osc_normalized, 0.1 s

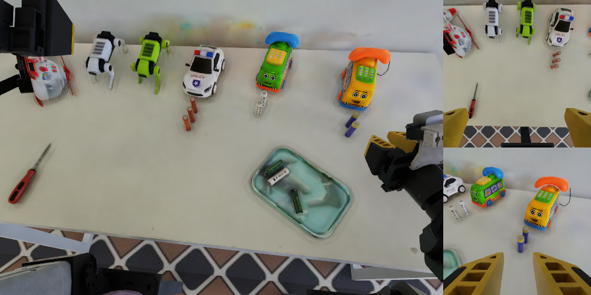R 290 -252 106, 89 29 -34, 30 -95 0, 28. L 276 274 312, 45 -1 -89, 1 -100 2, 94. Camera 36 -1 545, 44 7 -89, 9 -100 -4

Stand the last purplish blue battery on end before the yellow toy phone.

done
